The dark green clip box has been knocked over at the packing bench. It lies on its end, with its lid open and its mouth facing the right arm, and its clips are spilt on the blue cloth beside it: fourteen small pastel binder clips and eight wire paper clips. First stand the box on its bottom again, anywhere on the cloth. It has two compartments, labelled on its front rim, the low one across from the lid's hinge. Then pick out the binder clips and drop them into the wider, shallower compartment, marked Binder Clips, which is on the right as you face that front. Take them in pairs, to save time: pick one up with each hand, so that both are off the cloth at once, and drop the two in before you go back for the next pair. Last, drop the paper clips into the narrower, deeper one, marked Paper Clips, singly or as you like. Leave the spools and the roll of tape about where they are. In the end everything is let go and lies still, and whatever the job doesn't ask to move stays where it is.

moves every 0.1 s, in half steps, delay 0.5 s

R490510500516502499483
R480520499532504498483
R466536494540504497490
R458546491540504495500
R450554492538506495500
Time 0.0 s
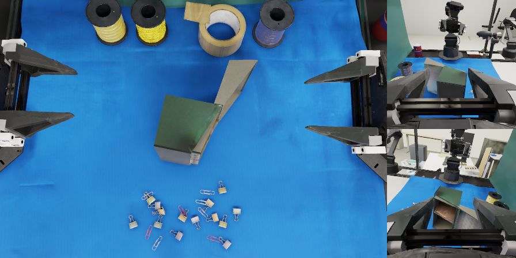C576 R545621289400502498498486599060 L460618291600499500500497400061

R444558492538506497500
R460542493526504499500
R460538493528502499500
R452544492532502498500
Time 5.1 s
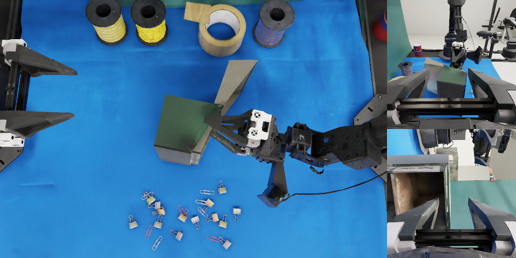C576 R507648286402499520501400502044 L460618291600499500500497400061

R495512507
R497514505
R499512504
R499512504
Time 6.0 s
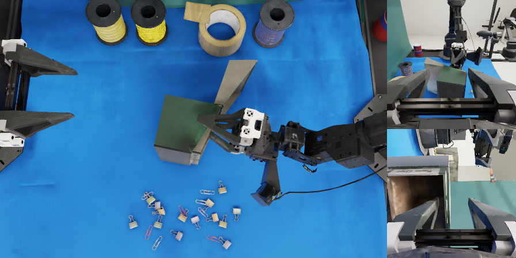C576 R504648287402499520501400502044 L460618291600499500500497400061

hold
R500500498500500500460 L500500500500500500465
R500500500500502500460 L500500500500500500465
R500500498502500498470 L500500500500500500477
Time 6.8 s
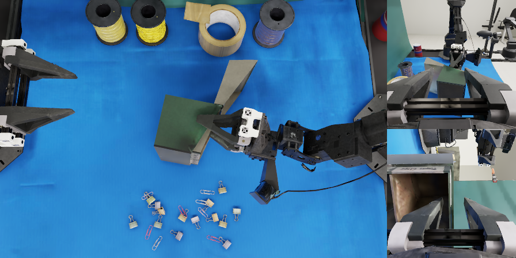C576 R504650288402501520500400502020 L460618291600499500500497400040

R492472512492496491494 L510512486497504509500
R484448523482492481494 L518526475497510519500
R475446529481490471494 L526532461494514525500
R470452527482490469494 L529528456494514525500
R467464522486490466494 L527528455496514525500
R465470520488490466494 L524526453496514523500
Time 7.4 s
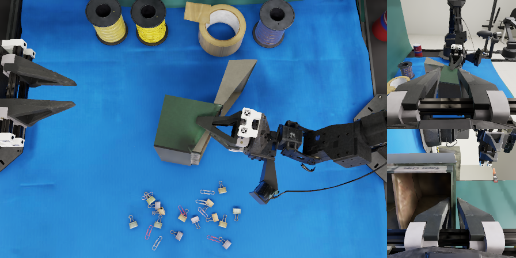C576 R504650288402503520498400502007 L460618291600500500500497400026

R462472517490488465494 L520526452496514523500
R464474516492490465494 L518526452496514523500
R464482516496490464494 L516528451498514525500
R464494514495492462494 L516528451498514525500
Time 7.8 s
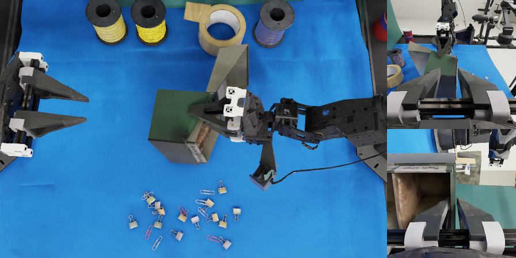C576 R500646292404525513476404511007 L463625286599515493494494400026

R464506512497492460494 L511528449498514525500
R465510510499492460494 L509526448498512525500
R465518510499492460494 L507528448498512525500
R467520510499492460494 L505528448502512524500
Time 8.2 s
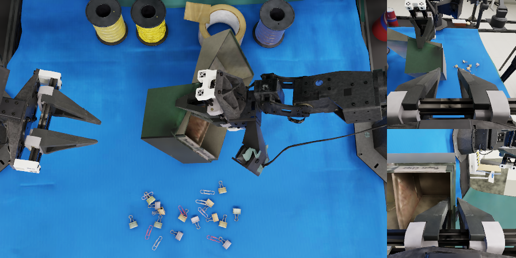C576 R495645294412548504453413514007 L466632278594531485487491401026

R469524509499494460494 L501530449504512524500
R473528507501494459494 L502530451506510523500
R475532506501496459494 L500530453506510523500
R477534506501496459494 L498532456508508523500
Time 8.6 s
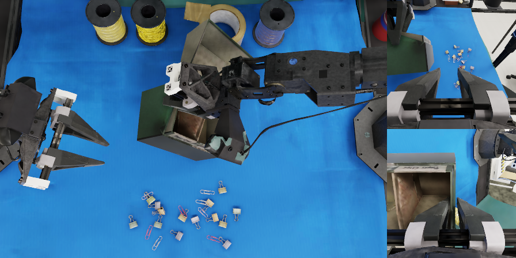C576 R489648295428569498431428511007 L468640271586546478482487402026

R483546505503496457494 L497530458508506523500
R487554506504494455494 L497530458510506523500
R491558506504496455494 L493530459510506523500
R495562505504496453494 L490530457510506523500
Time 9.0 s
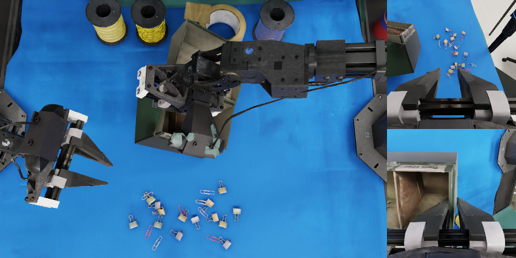C576 R484654296448585496415448507007 L468648263576560475479487403026

R496564501506498452494 L489530457512506520500
R498562502506500454494 L487530458512506520500
R500544498503498471494 L485528458514506520500
R503520495502498487494 L483528460516506520500
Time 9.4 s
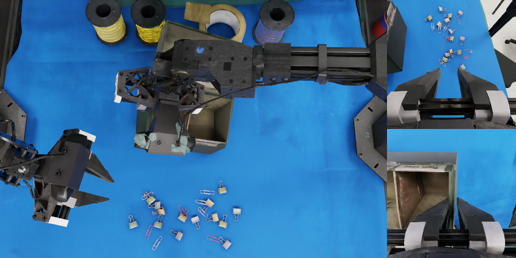C576 R480662298470595496405471504007 L467656257564574477478489403026

R501500496 L489512471510504510500
R501498496 L490508475508502509500
R501502496 L490508477508502509500
R501502496 L490510475510502510500
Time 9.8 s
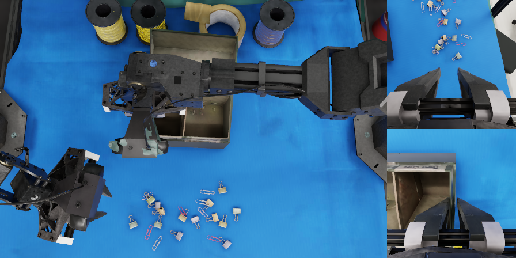C576 R479675299498600499400498503007 L464664251551584482477493403026

R501500496 L494502479507502505500
R501500496 L495498483505502503500
R503500495 L497498484504502501500
R503498495 L495498485505502503500
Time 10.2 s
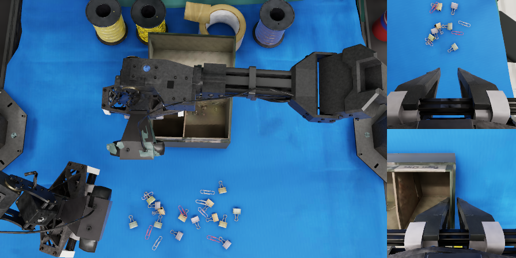C576 R479677299501600500400501502007 L461669247542590489476499403026

R503500495 L493498483505502503500
R505500495 L495496485504500501500
R505502495 L495498485504500501500
R504500497 L498494486
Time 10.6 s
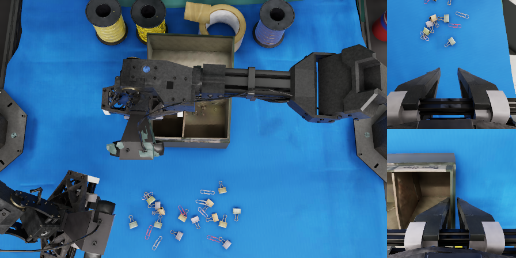C576 R479678299500600500400500503007 L459673245536593493475503403026

R503500495 L500490488
R504500497 L503486491
R504500497 L503484491
R504500497 L503484491
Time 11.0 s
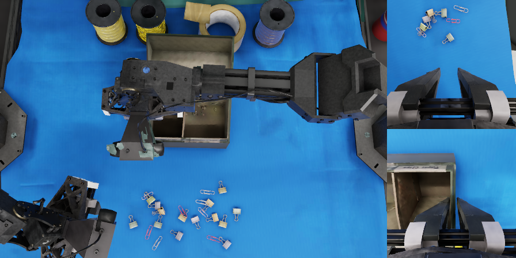C576 R479678299500600500400500502007 L458675244533594497475506403026

R504500497 L502484489
R504500497 L503486491
R504500497 L503490495
R504500497 L502494500
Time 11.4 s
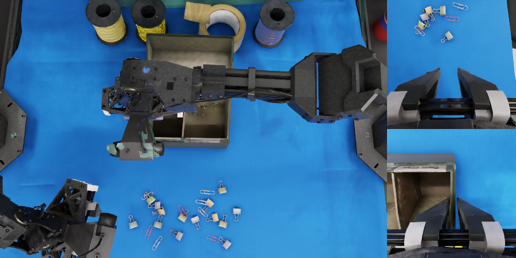C576 R479678299500600500400500502007 L457676243532595499475507404026

R503500495 L502496500
R504500497
R504500497
R504500497
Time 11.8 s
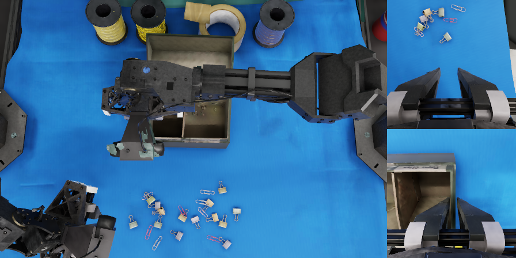C576 R479678299500600500400500502007 L458674242533594498474507404026

R504500497
R504500497500500498521
R504500497500500498521
R503500495498500498516
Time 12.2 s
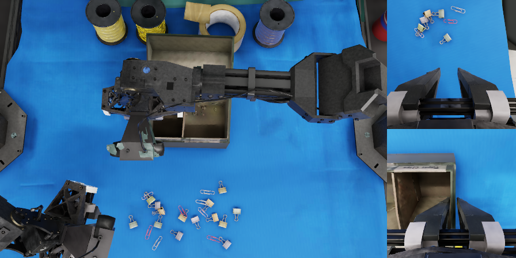C576 R479678299500600500400500502007 L458674242533594498475507404026

R503500495
hold
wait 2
R500480500 L502492498503506504500
R502464498500498500500 L504482499505510505500
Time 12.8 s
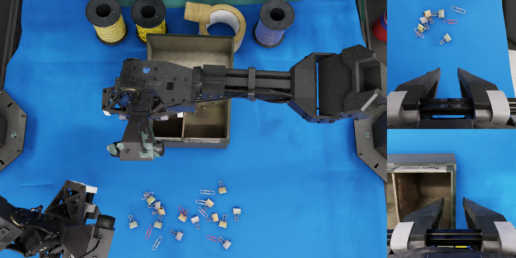C576 R479678299500600500400500502026 L458674242533594498475507404026

R505436493500496502500 L512492500508516509500
R510418486501496504500 L519508503508518509500
R505418485501496506500 L519516503506514509500
R516412473501496508500 L519522503506512509500
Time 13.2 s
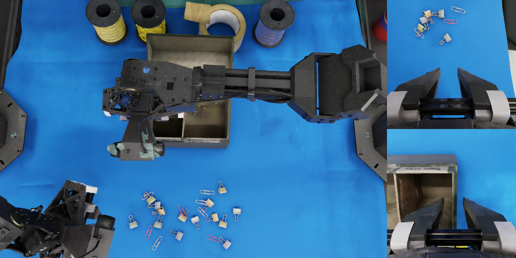C576 R479678298501600499400501503026 L458674242533594497474507404026

R528414463501496508500 L525526502506514509500
R537412455501496508500 L527528501508516509500
R524436465501496508500 L519522503505508507500
R532458464 L517520503505508507500
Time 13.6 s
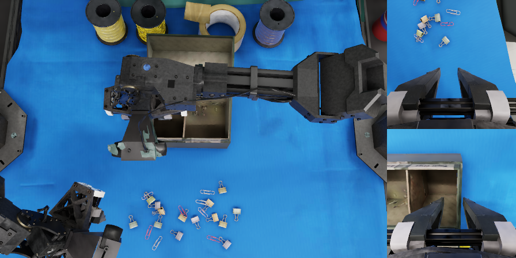C576 R482672297504600499400504501026 L460673241529596497463509408026

R545472458 L517522503506512509500
R556470446501498504500 L521524502506516509500
R537474457 L513518504503510506500
R537488457 L513518502503510506500
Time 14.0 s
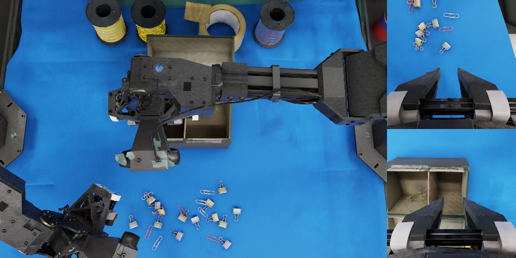C576 R487662292503600499400503499026 L464676241525597498455510411026

R545504458 L512520500503512508500
R554508448499498504500 L516522501504514510500
R538500459499496506500 L511516504503510508500
R536510461 L507514505503510508500
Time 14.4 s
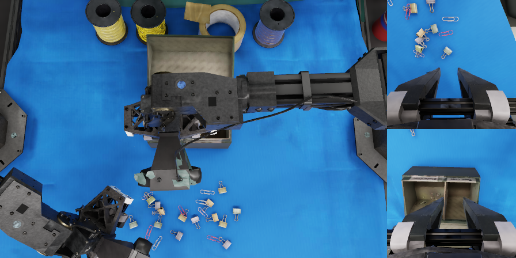C576 R494659284503600500400503497026 L467678241521598499448510415026

R540524463 L506514501503512508500
R547530453500498502500 L507516503504514510500
R532520464 L505512503503510508500
R530526464 L505512503503510508500
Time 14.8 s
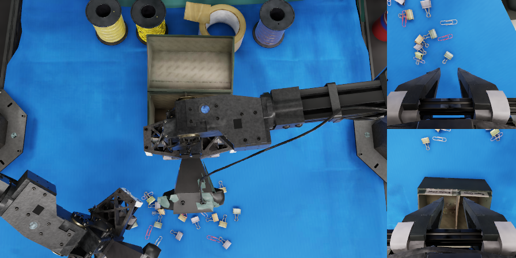C576 R502661277503600500400503496026 L469681241518598499441510420026

R533536466 L505514503503512508500
R540548461501498504500 L507514503504514510500
R527532469 L503510504501510508500
R522532474 L503510504501514508500
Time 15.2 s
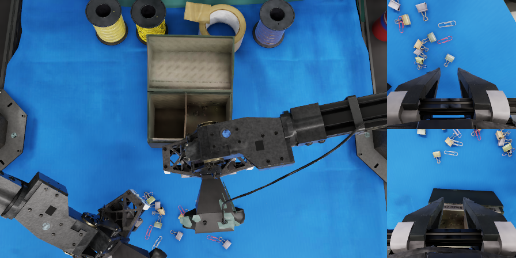C576 R510666269503600500400503494026 L471683241514599500434509425026

R519536480498498502500 L502510502502518510500
R515532483 L500510502504514510500
R511530484500496502500 L500510502502514510500
R510530488 L503512504502518510500
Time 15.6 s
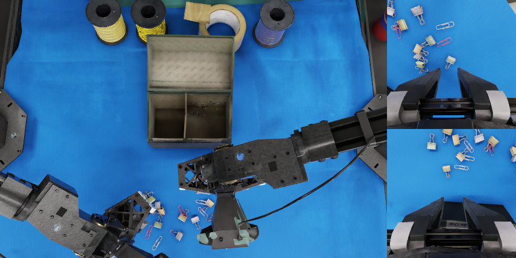C576 R516673264502600500400502494026 L471684241511599500429508430026

R508526488 L500510502501514508500
R507528495500498500500 L499512504501516508500
R505530495 L498512502501518508500
R506526497500498498500 L501510504501516508500
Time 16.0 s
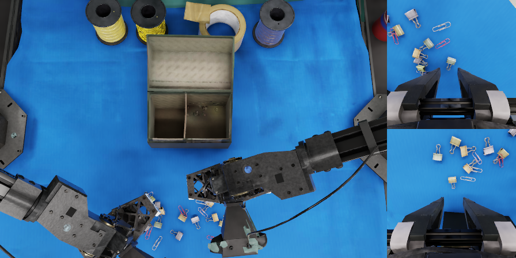C576 R519679261502600500400502492026 L472686241506600501422505438026

R505526495502496498500 L498510502501516506500
R506524497 L498508502501518504500
R505522495502494500500 L498506502501514504500
R504522499 L500506502501514504500
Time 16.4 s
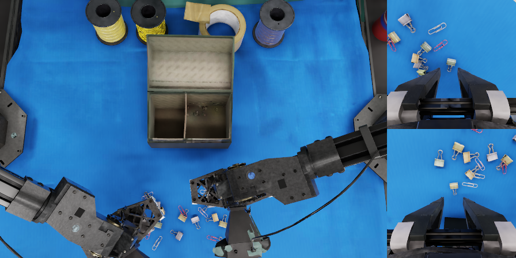C576 R520682259500600499400500491026 L472687241502600501415503447026

R502524500 L498508502501516504500
R502520500 L498506500498512502500
R502516500 L498504502
R502512500 L499504504
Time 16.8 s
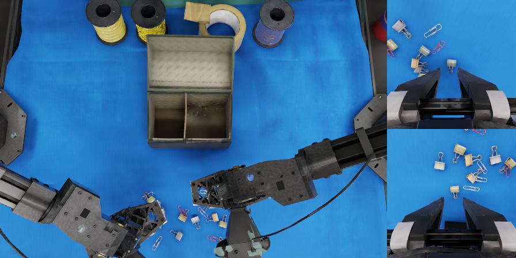C576 R520685258500600499401500490026 L472688241500600502410501457026

R502510500 L497504505
R504510499 L496504503
R502510500 L494504503
R502508500 L496502503
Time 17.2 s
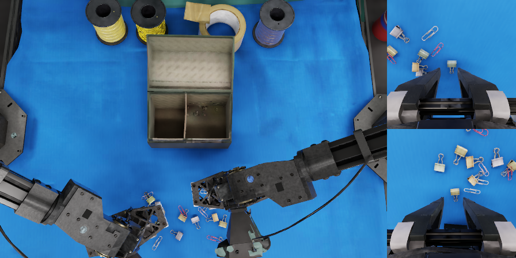C576 R520687258500600499401500489026 L473689241500600502407501464026

R502506500 L495504505
L496502503
L496502503
L496502503
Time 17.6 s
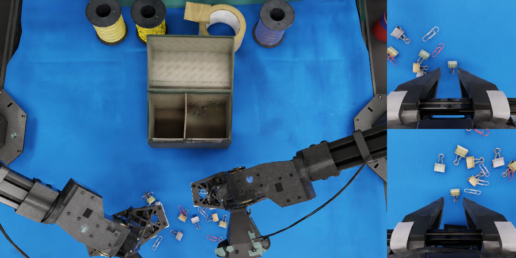C576 R520687258500600500401500489026 L473689241500600501407500464026

L498504500
L498504500
L498502500
hold
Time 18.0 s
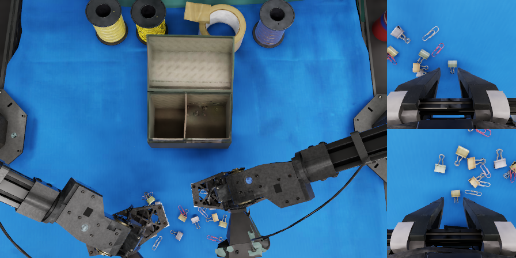C576 R521688258500600500401500488026 L472689241499600501407500464026

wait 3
R498506502502490500500 L496506499501500504500
R497514507504482499500 L491512497501500506500
R497518505502486500500 L492518499501500506500
R496516503 L496520499
R500514502 L500518498
R500514502500500498500 L500516498500500502500
R500514502 L498516500
R498514500 L500516500
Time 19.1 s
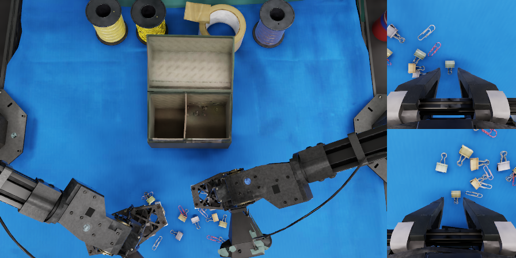C576 R521690259501600501402501482026 L471691241497600502407498464026

R496514501 L502516498
R496510501 L502510498
L500506500
L500504500
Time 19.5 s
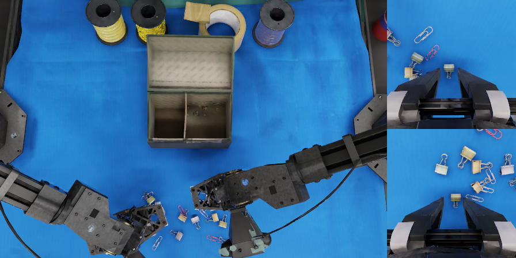C576 R521693259502600502402502480026 L471694241495600502407496464026

L500506500
R496498503 L500506500
L500506500
L500506500
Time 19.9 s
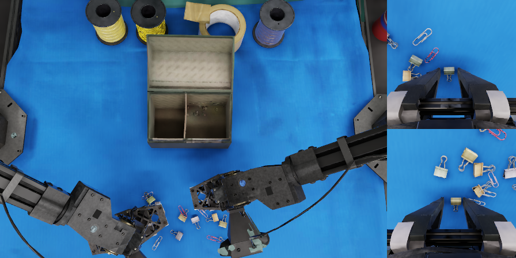C576 R521695259502600502402502480026 L471695241495600502407496464026

L500506500
L500506500
R498498500500502500482 L500504500500500502483
R500498500502502500482 L500504500500500500483
R498498502502502500490 L498504500500500502490
R498498502500500500494 L498504498500500502494
R498498500500500500494 L500504498502500500494
R498498498500500500494 L498504498500500502494
R496486501500502502490 L500490502502498498490
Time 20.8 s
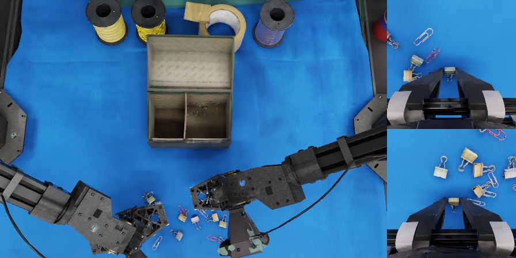C576 R521695259502600501402502480017 L472695241495600502407496464017

R499476504501504504490 L503474506501496496490
R497462509500512512490 L516450520501488482504
R494446511499518520490 L526428534499480470500
R493436519498520523490 L543420551497478462490
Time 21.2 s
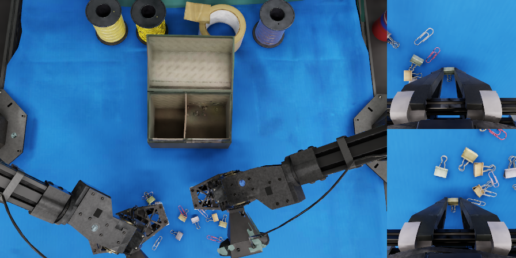C576 R521695259502600502402503480015 L472695241495600502407496463015

R497436527498520523490 L553420570497476462490
R496436537498518521490 L553432574496476466504
R495442539499516518490 L551442570496480468500
R497448539499514516490 L545452561497482472490
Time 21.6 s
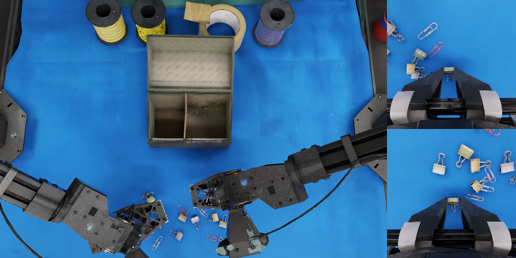C576 R520692260499600502401499484015 L472692243500600503409501460015

R497454539499514516490 L545454559495484472490
R497456541497516517490 L545456563495484472504
R497460541496516515490 L545458563493482473500
R497466541496514515490 L546462567493482473490
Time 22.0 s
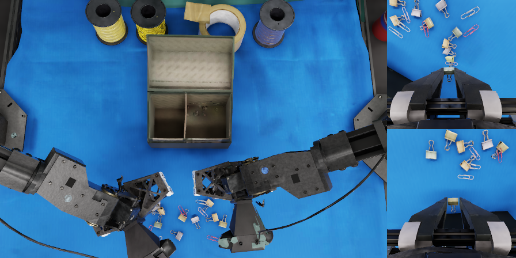C576 R518682264487599502401487496015 L480680254520598503417518447015

R497470543497514517490 L546464567493484473490
R497474541497514517490 L546464565493484473504
R496480537495516517490 L546468567495490472500
R498486533495516517490 L547470569497496470490
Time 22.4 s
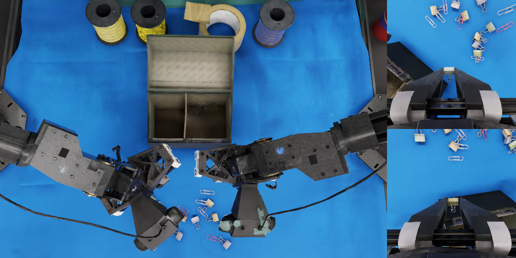C576 R517674270478598502403478505015 L488674264534594503426529439015

R499490527495514515490 L539474560499498474490
R501492528495516517490 L539476562498498478504
R501494526493516517490 L537478559499498482500
R500494522495512515490 L528484544498498488490
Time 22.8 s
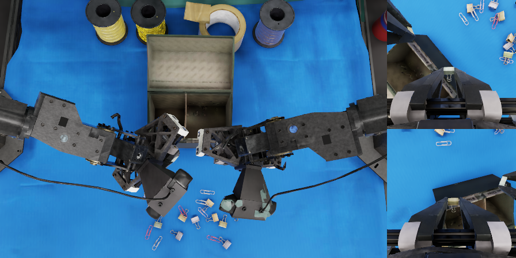C576 R516669278468595503406468514015 L496669277549587504438538432015

R499498520495514515490 L526490542499496494490
R501500520493516517490 L526492534497498496504
R502500514495512515490 L525488526
R503500516492512514490 L523490526497496496490
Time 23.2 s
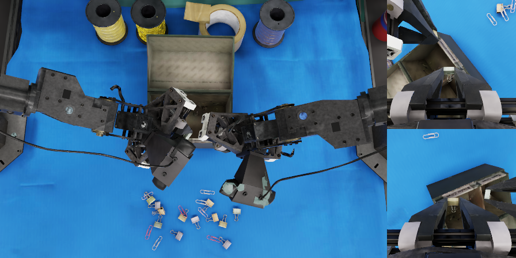C576 R515668282461592503411461523015 L502667287558581503442545432015

R502500512492514512490 L521492525
R502500512492514510490 L519490517499498496504
R502502510491514508490 L517490517
R504502513491516506490 L515490518499500496490
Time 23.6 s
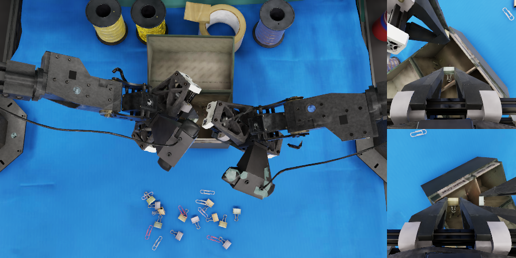C576 R514667285453588503417454531015 L505667293560580503443546432015

R504502511492514503490 L517488513
R504504511492512503490 L515490516499498496504
R504504510492510501490 L515494514
R502504512492510503490 L513496516499498496490
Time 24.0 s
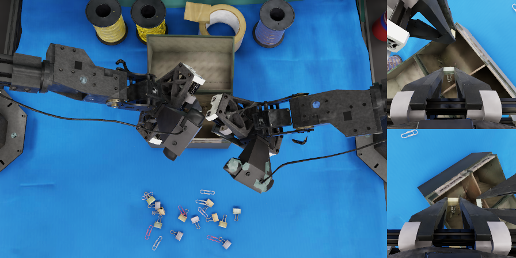C576 R514668287448585503422451539015 L506667297560580503443545431015

R503504508496508501490 L513492514
R503504506 L512490508499498496504
R504504501 L511488506
L511488504499498496490
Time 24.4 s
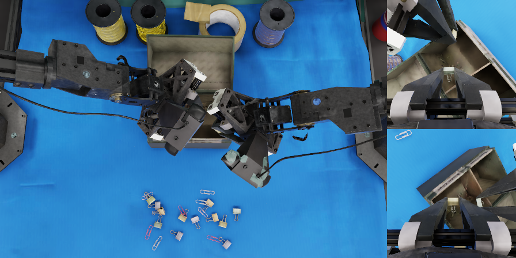C576 R514668289447585503426452547015 L507668299560580503443545432015

R504504501 L511488502
R504502499 L511488502499498496504
R504504499 L509492503
L507494503500500498490
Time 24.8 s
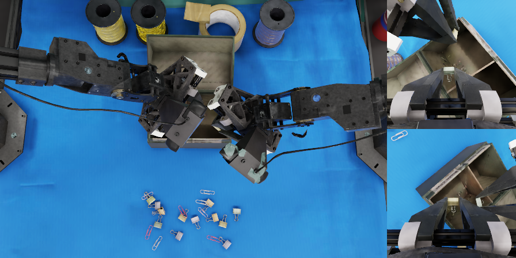C576 R514668290446584503428452551015 L507668300560580503443545431015

L504498501
L502498502500500498504
hold
L500500500500500500490
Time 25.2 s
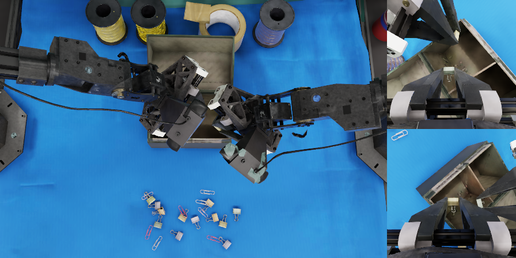C576 R514669290447584504428452551015 L508668300561579503444546431015

hold
L498502498500500500504
hold
L500502500500500500490
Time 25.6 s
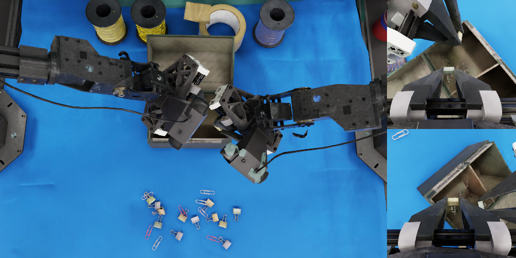C576 R515669290447585504428453551015 L509667301562579503445546431015

hold
L498502500500500502504
R498496500498500502514 L498500498500500502514
R500496498498500500513 L499496496500500500513
